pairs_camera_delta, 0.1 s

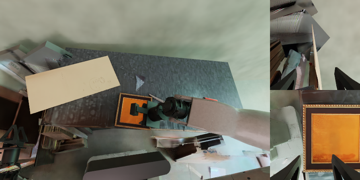R 30 126 627, -51 31 80, 11 -90 42, 48. L -551 180 644, -9 -92 38, 25 -39 -88, 58. Camera 726, 12 -42 -90

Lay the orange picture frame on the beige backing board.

R: position x=-19 y=+21 z=+23 rotation rx=-0.9 ry=+1.4 rz=-1.0 grip=+2 | L: position x=+0 y=+0 z=+0 grip=+1
